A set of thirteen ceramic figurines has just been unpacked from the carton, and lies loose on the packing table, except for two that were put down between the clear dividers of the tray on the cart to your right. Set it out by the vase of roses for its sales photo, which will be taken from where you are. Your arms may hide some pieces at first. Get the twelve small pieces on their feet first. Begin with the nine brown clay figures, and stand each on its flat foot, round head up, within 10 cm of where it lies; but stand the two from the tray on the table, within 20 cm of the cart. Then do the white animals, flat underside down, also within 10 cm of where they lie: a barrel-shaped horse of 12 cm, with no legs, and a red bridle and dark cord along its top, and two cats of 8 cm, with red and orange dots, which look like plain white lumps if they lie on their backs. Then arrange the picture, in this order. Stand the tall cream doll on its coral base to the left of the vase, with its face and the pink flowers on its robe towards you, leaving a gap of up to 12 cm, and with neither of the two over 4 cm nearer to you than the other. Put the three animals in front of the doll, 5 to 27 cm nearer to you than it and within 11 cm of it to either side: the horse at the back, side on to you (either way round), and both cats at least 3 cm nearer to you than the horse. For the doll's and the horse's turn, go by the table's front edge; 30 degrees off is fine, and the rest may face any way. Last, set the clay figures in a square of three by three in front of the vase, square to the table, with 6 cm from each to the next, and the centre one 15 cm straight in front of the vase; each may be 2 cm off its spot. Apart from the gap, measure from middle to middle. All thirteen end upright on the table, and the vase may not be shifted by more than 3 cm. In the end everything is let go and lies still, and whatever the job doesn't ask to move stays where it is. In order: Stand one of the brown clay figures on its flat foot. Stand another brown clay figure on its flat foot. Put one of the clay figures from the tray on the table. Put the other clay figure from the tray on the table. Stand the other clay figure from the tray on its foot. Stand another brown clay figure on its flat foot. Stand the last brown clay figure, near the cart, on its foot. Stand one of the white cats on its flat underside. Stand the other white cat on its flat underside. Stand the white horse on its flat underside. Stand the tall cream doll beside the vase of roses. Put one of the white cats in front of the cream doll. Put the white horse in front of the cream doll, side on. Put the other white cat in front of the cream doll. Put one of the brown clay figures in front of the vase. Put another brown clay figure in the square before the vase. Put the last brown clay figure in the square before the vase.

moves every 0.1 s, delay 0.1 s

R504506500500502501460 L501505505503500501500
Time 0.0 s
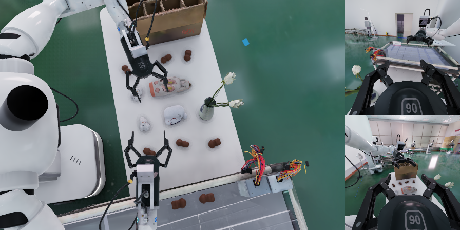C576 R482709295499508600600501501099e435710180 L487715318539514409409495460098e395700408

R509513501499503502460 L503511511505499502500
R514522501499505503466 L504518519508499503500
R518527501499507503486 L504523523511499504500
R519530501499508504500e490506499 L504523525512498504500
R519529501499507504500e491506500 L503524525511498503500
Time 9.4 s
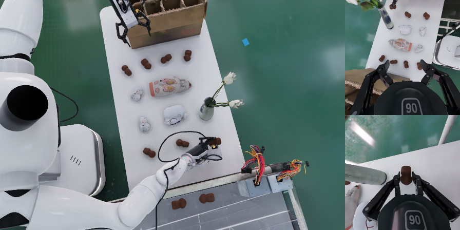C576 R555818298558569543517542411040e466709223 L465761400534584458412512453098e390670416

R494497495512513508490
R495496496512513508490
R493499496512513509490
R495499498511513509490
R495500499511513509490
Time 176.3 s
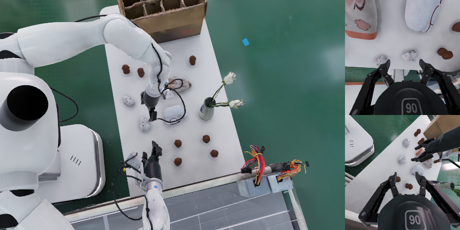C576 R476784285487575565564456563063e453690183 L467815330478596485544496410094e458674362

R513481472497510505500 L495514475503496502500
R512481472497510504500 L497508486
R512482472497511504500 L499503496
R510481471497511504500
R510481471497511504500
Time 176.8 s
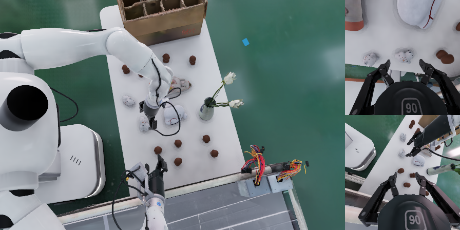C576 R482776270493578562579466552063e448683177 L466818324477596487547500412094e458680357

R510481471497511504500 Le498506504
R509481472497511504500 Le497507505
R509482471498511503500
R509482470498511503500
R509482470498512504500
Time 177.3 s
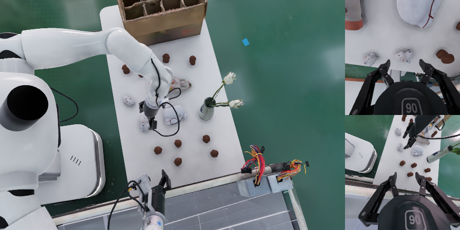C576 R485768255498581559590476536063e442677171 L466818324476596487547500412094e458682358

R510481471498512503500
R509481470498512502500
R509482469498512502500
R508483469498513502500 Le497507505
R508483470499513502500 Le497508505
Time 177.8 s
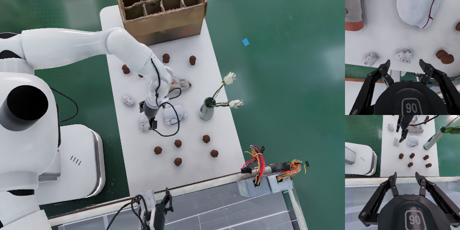C576 R489760239506583555597483515063e435672167 L466818323477596487547500412094e457682358

R507483469499513501500
R507483470499513501500
R504489481499507500500
R504491485499506500500
R504490484500507501500
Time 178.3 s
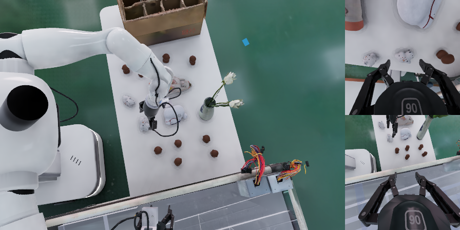C576 R491754227513585551599486498063e429670165 L466818324477596487547499412094e457684359

R504490483500507500500
R503492488500506500500
R503493491500504500500 Le498506503
R503494492500503499500 Le497507504
R503495493500503499500
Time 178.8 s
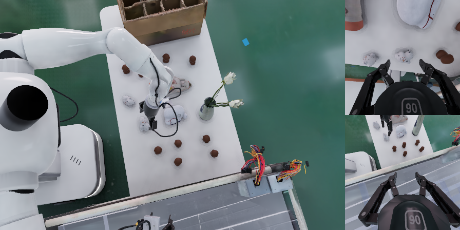C576 R492751220517585550599487488063e427670164 L466818324477596487547499412094e457685360

R502495494500503500500
R502495494500503500500
R503495494500503499500
R502495495
R501496498
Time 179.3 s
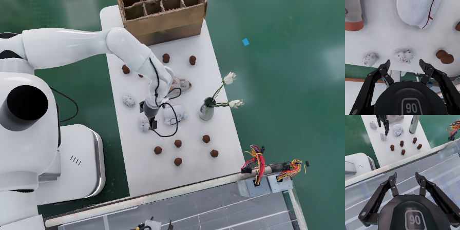C576 R492749217519585548598488483063e425670163 L466818324477596487547499412094e456685360

R502498500
R502498500
R502498501
R502498501
R502498501
R501499501
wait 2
L497506499500503500500
L495512499500505500500
L495515497500504500500
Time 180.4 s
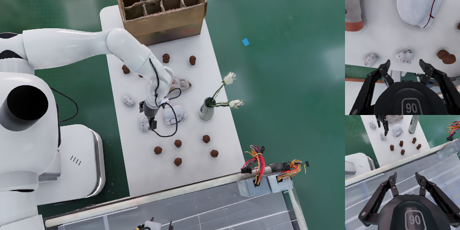C576 R493749217519585548598487484063e425670163 L465821323476596488544500410094e456687359

L497515498
L497513498
L498510499
L499508499
L499508500e497511498
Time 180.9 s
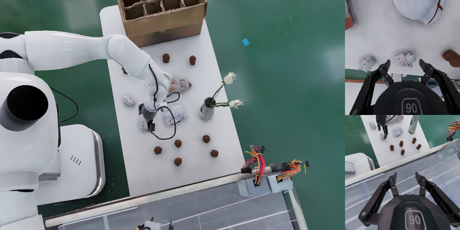C576 R493749217519585548598487484063e425670163 L463826323476596488544500410094e455692357

L499508499e496512499
L498507499
L499506499
L499503498
L501500498
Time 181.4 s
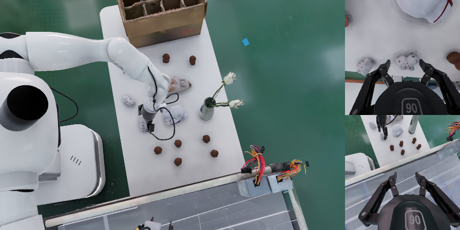C576 R493749217519585548598487484063e425670163 L462829323476596488543500410094e454695357

hold
hold
hold
L501500499500501500460
L501500499500501500460
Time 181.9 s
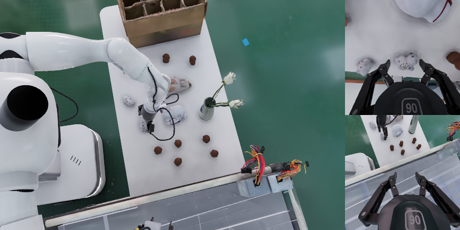C576 R493749217519585548598487484063e425670163 L463829323476596488543500410085e454695357

L499500499500500500460
L499500499500500500460
L500500501500500500460
L501500502500500500460
L500497501
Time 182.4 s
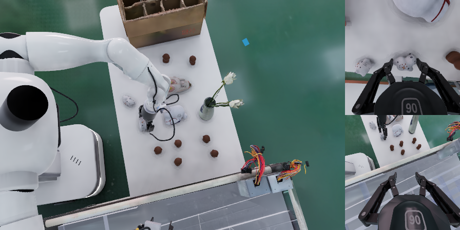C576 R493749217519585548598487484063e425670163 L463829322476596488543500410077e454695357

L499493500
L500487500
L500483500
L500489501
L499496501
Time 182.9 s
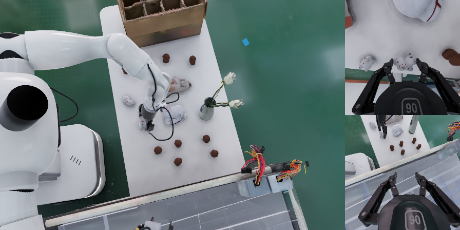C576 R493749217519585548598487484063e425670163 L463824322476596488543499410077e455691359

L498500501
hold
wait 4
L504498498497500497490
L508497495495501493490
L520496491492501488490
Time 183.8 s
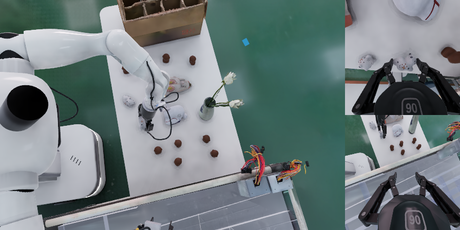C576 R493749217519585548598487484063e425670163 L464823321480597485543495410077e453690365

L526495486490502485490
L531496485490501484490
L532497483490501484490
L531498483490501484490e479511527
L530499483490501484490e478515525
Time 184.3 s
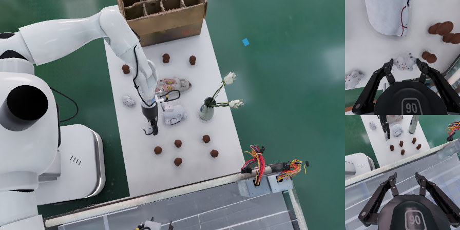C576 R493749217519585548598487484063e425670163 L478822313506595468535468412077e446689380

L530498482490501483490
L530497482490501483490
L524497485490501483490
L522495487490501483490
L516493488491502482490
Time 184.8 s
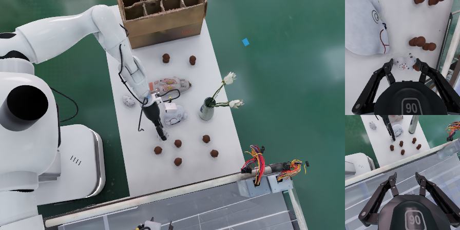C576 R493749217519585548598487484063e425670163 L491821305531582452521445419077e432699389

L514491490491501482490
L507492495493502482490
L505492499494501482490
L499494503496500481490
L495496506498499481490
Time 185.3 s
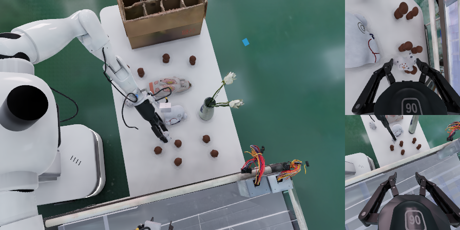C576 R493749217519585548598487484063e425670163 L494817303554561442497433426077e411714393

L490500509501499482490
L488502511503498481490
L483503509505498482490
L479503508507497483490e459520479
L479502508509497484490
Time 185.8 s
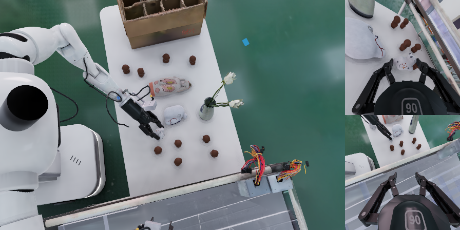C576 R493749217519585548598487484063e425670163 L486819307572545448477444420077e387727387

L478503509509496486490
L488501505505497492490
L489501503507498493490
L490500506511497490490
L487503502507498493490
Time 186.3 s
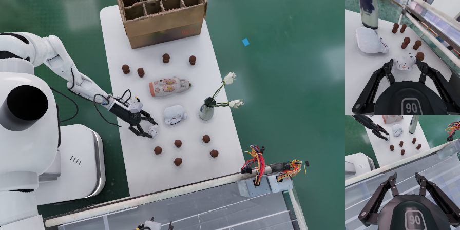C576 R493749217519585548598487484063e425670163 L477820311582539458472463411077e375733377

L495505500504498496490
L500506502504499496490
L498508500503499497490
L498507500503499498490
L499504497
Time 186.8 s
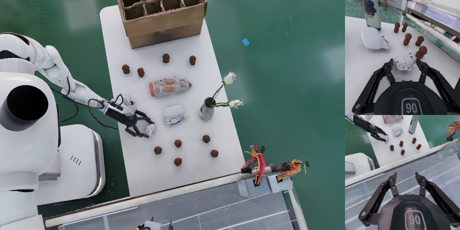C576 R493749217519585548598487484063e425670163 L475824311585537462472471409077e372737369

L500505499
L501506500
L501506499
L499506499
L497505500
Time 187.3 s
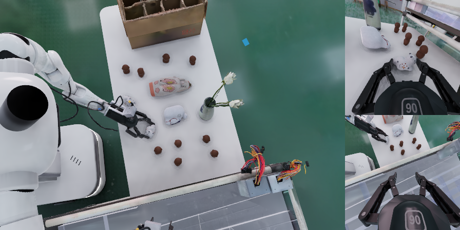C576 R493749217519585548598487484063e425670163 L476825311586535463472471408077e373738366

L496505500
L496505500
L496505500
L497505500
L497505500
L497505500
L497505500501500500522
L497505500501500500522
L497504500501500501519
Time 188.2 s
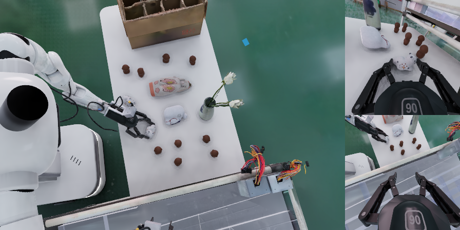C576 R493749217519585548598487484063e425670163 L475826311586536463472472408092e373739365

L500501501500500501506
L500500503
L501500502
hold
L494498504
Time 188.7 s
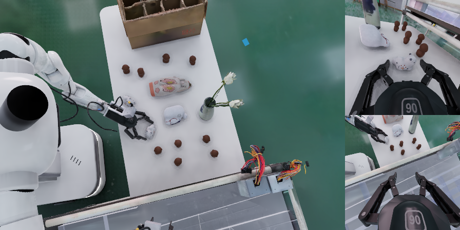C576 R493749217519585548598487484063e425670163 L475827311585536462472472408098e372738367

L487495507
L482489509499501500500
L482483510498502501500
L503477505496504503500
L523474499494507506500
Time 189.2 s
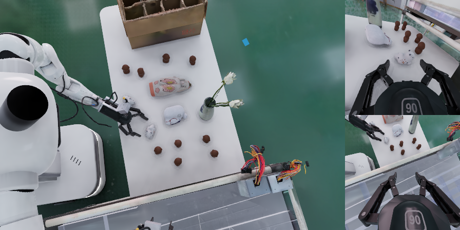C576 R493749217519585548598487484063e425670163 L468823315582539459470468410098e370733375

L535473496495506505500
L531478494497505504500
L529481491496504505500
L532481493497504504500
L532483493498503504500
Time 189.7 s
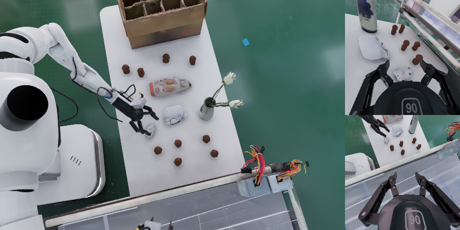C576 R493749217519585548598487484063e425670163 L485813313575544450467458415098e381725390

L532484493499503505500
L533485495499502506500
L534486497500502505500
L533490500501501507500
L533492502501500508500
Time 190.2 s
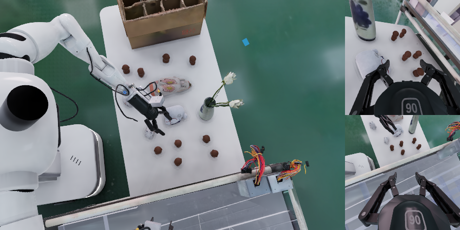C576 R493749217519585548598487484063e425670163 L501808312568552448471454416098e397718395

L533494506502499509500
L531497509504499510500
L526497514506497513500
L521498517507496515500e532488493
L513496516508496515500e531488490
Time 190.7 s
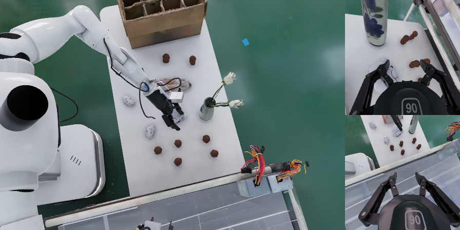C576 R493749217519585548598487484063e425670163 L515809321556571457486457411098e417709395

L507496517508495515500
L500498518510495514500
L497499517511493513500
L490503515512493512500
L487505514512494511500
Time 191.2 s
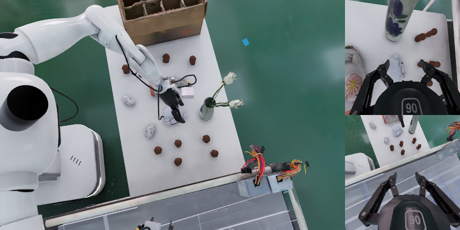C576 R493749217519585548598487484063e425670163 L514809331539589478510472405098e432703388

L486509510511494509500
L488509505509494507500
L489509502507496506500
L495504501505498503500
L496504498503498502500
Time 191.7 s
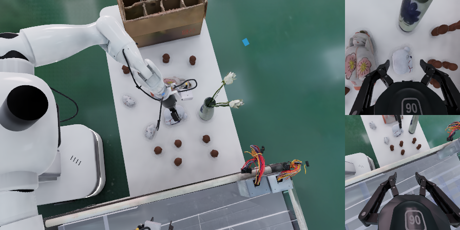C576 R493749217519585548598487484063e425670163 L507814336528596495523488403098e442701377

L497504497502498501500
L497504498502499501500
L496505498502499501500
L496505497502498502500
L496505497502499502500
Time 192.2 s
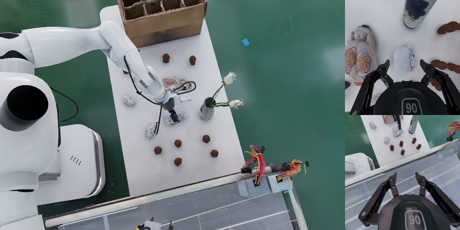C576 R493749217519585548598487484063e425670163 L505817336525597500528493404098e444702373

L497503497501499501500
L500500497
L501500497
L502499497
L502499497
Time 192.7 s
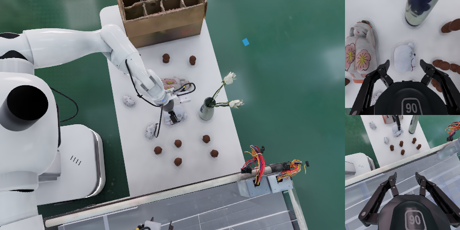C576 R493749217519585548598487484063e425670163 L504818336523597502530494405098e445702371

L501499497
L501499497
L501499497
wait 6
L502507500
L503513500
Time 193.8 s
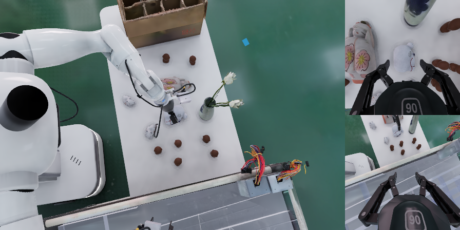C576 R493749217519585548598487484063e425670163 L505818335524597501529494405098e445703370

L502517501
L503516501
L502513501
L502510501
L501508501
